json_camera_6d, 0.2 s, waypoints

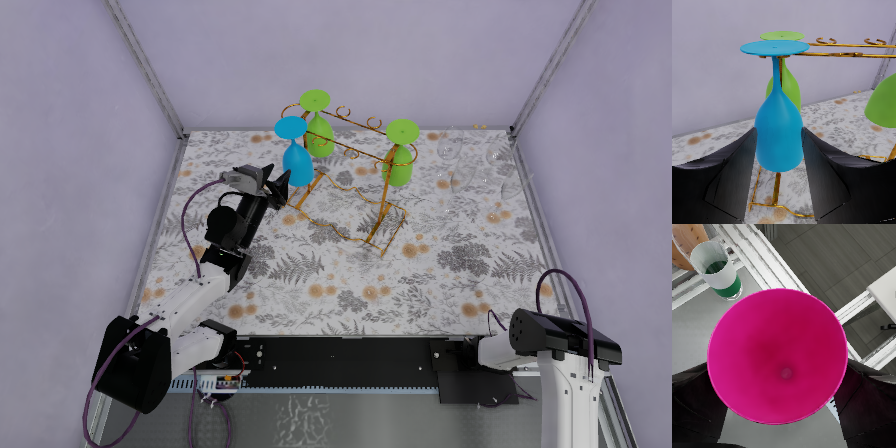R 356 566 495, 69 70 15, -59 67 -45, 78. L -131 -123 826, 37 -90 22, 92 33 -22, 41. Camera 940, -1 -50 -86
{"right": {"position": [0.356, 0.566, 0.495], "rotation": [0.419, -0.224, -0.880, -0.586, 0.674, -0.450], "gripper": 0.078}, "left": {"position": [-0.131, -0.123, 0.826], "rotation": [-0.123, -0.286, -0.950, 0.919, 0.328, -0.218], "gripper": 0.041}}

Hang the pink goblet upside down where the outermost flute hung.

{"right": {"position": [0.309, 0.517, 0.519], "rotation": [0.534, -0.041, -0.844, -0.715, 0.511, -0.477], "gripper": 0.062}, "left": {"position": [-0.130, -0.084, 0.818], "rotation": [-0.294, -0.434, -0.852, 0.841, 0.307, -0.446], "gripper": 0.040}}
